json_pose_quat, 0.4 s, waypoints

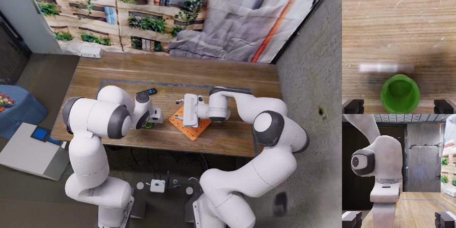R 470 -40 189, 0 100 0, 100 0 0, 78. L 440 137 58, 1 0 -100, 0 -100 0, 75. Camera -104 -27 1222, 47 2 -88, 7 -100 2
{"right": {"position": [0.470, -0.040, 0.189], "rotation": [0.498, -0.501, -0.500, -0.501], "gripper": 0.078}, "left": {"position": [0.440, 0.137, 0.058], "rotation": [0.002, -1.000, 0.001, -0.003], "gripper": 0.075}}

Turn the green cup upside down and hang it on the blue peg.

{"right": {"rotation": [0.499, -0.499, -0.500, -0.502]}, "left": {"position": [0.441, 0.135, 0.036], "rotation": [0.000, -1.000, -0.004, 0.002], "gripper": 0.078}}
